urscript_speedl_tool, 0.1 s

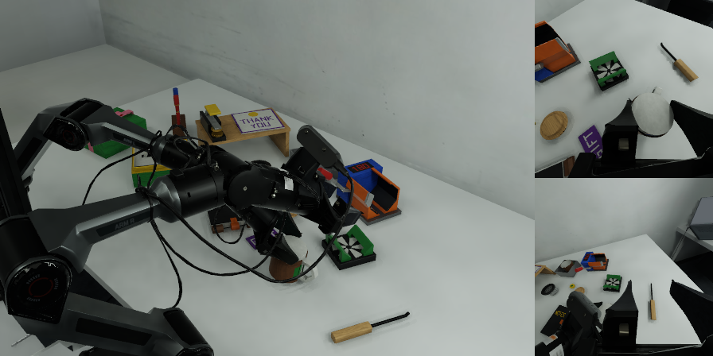R 110 478 668, 72 52 47, 48 11 -87, 62. L 45 656 777, 65 75 -6, -13 4 -99, 62. Camera 738, 0 54 84, 100 1 0

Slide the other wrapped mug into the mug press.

speedl(in_tool([-0.019, -0.175, 0.198, 0.64, 0.23, 0.93]), a=5) # right
rq_move(94) # right
speedl(in_tool([-0.075, -0.193, -0.027, -0.17, -0.36, 0.06]), a=5) # left
rq_move(124) # left
